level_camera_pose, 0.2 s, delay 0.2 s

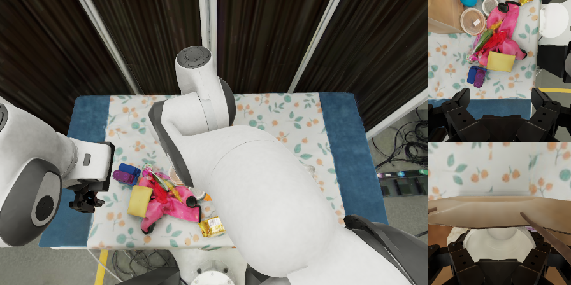R -49 713 344, 0 100 0, 100 0 3, 70. L -283 580 136, 1 100 2, 0 2 -100, 85. Camera 896, -2 92 38, 100 3 0
R488678336500600500600500503070 L429645284501600502500502400085

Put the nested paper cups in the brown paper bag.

R488690336500600501600500503070
